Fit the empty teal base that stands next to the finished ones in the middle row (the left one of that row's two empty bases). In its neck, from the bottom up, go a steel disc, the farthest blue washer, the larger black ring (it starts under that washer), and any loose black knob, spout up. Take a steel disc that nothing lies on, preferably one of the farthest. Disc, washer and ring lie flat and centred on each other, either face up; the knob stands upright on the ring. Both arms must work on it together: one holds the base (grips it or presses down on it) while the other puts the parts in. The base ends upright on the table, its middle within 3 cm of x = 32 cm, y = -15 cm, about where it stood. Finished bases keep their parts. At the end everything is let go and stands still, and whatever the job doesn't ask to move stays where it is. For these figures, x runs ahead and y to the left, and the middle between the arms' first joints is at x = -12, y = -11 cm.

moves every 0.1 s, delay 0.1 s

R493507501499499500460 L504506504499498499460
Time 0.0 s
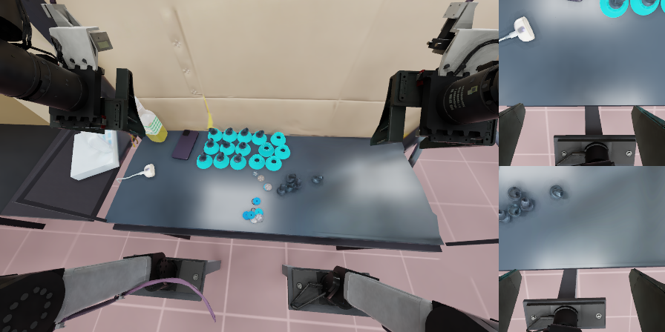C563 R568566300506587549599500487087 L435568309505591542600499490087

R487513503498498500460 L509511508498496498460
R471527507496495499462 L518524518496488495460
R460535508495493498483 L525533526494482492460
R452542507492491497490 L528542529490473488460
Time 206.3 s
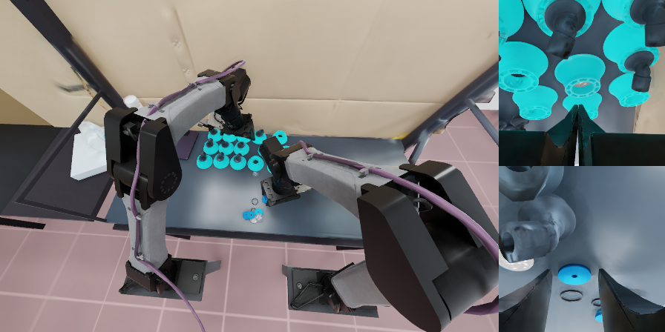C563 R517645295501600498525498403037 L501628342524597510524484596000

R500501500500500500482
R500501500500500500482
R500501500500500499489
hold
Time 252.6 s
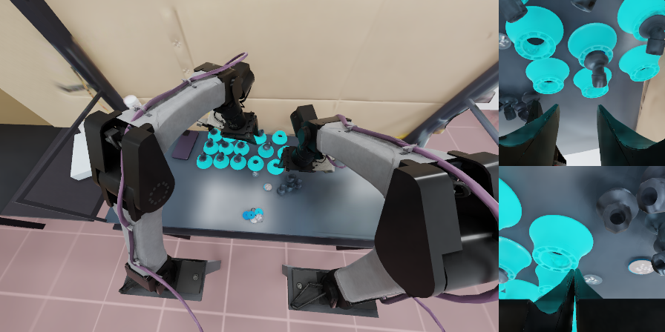C563 R532635320495599514490513401000 L503620336525596510524484596030

R504518491494499498500
R504515492495499499500
R503509494497499499500
R501505498
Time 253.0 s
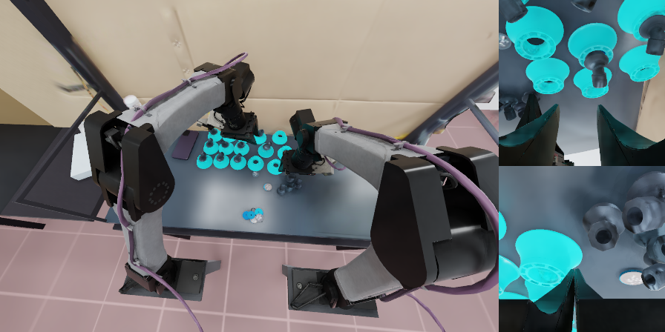C563 R533639318495599509491508401000 L503620336525596510524484596030

R500502499
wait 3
R500502501
R499503502
R498503504
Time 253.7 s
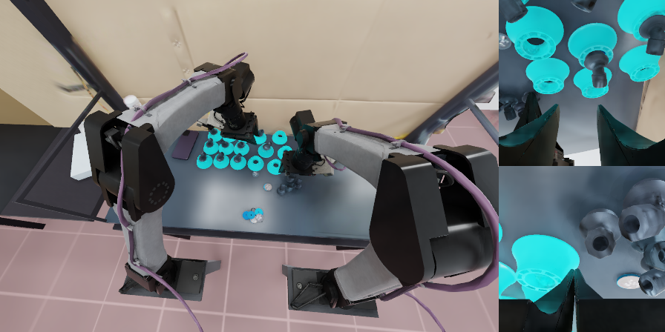C563 R533640318496600508491508401000 L503620336525596510524484596030

R498502506
R497500508
R496498510
R496495513
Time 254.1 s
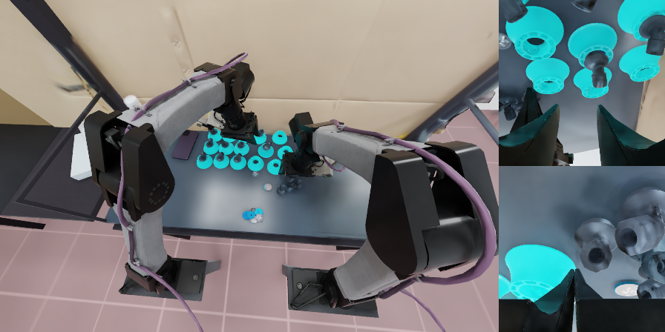C563 R533642317496600505491505401000 L503620336525596510524484596030

R495493515503500500500
R495491517504500501500
R496490516504500501500
R497491513503500500500
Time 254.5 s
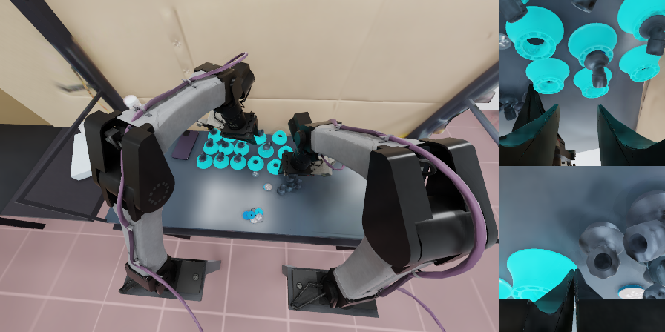C563 R533643318496600505491505401000 L503620336525596510524484596030

R496491512503500500500
R497490510503501501500
R498488509504501501500
R499483506504500500500
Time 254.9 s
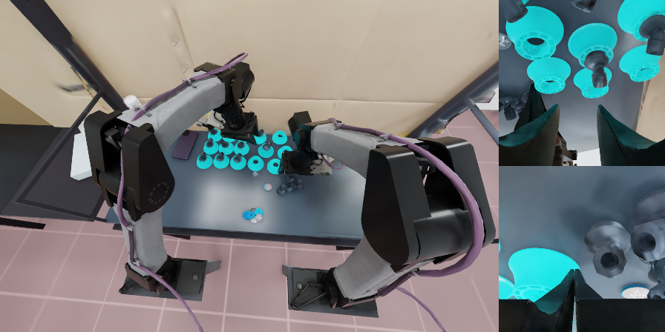C563 R533643319496600505491505401000 L503620336525596510524484596030

R499477504503500500500
R499467504504500501500
R499457508506500501500
R497448513509500502500
R497446514510500502500
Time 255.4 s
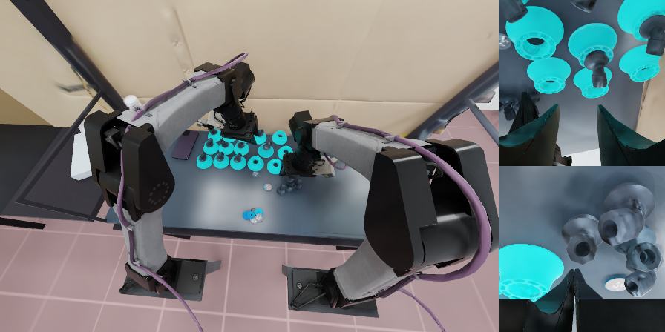C563 R533638315497600501491500400000 L503620336525596510524484596030

R498452512509500502530
R498458511508500501530
R498465511508500501531
R498469512508500501511
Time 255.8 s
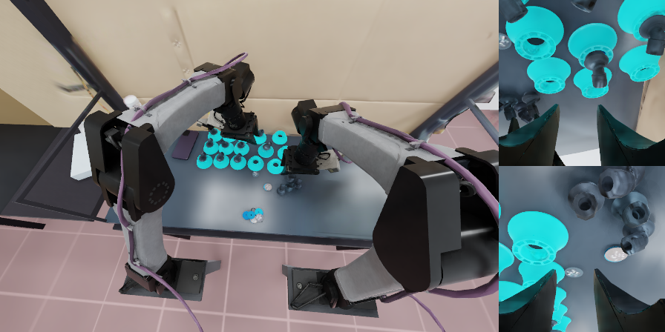C563 R533630315497600502491501400034 L503620336525596510524484596030

R498473512508500501506
R498475511508500501500
R498477510507500501500
R498477511507500501500
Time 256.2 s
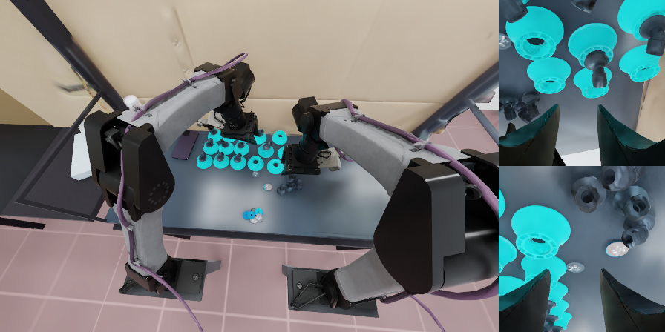C563 R533629316497600502491502400039 L503620336525596510524484596030

R498477511508500501500
R498477511508500501500
R499481508506500501500
R499489505504500501500
